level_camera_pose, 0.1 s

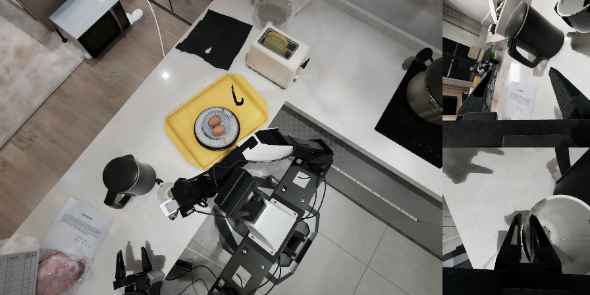R -178 786 -34, -73 63 -28, -42 -9 90, 10. L -263 683 -162, -32 25 91, 59 81 -1, 67. Camera 911, 0 98 22, 100 0 0
R456696242427563472458491590010 L434671209468525591559581499067

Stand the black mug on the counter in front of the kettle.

R455699236428563473458491590000 L434671209468525591559581499068
